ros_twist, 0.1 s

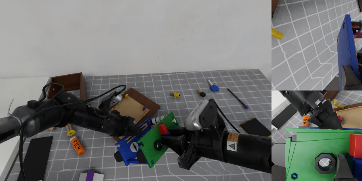R 174 -37 231, 41 73 -55, 71 -63 -30, 29. L 222 51 165, 2 -76 -65, -24 -63 73, 9. Camera 11 38 597, 66 2 -75, 0 -100 -3

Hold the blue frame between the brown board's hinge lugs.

right_twist: {linear: {x: -0.013, y: 0.001, z: -0.009}, angular: {x: -0.07, y: -0.06, z: 0.08}}
right_gripper: {position: 0.029}
left_twist: {linear: {x: 0.000, y: 0.000, z: 0.000}, angular: {x: 0.00, y: 0.00, z: 0.00}}
left_gripper: {position: 0.000}
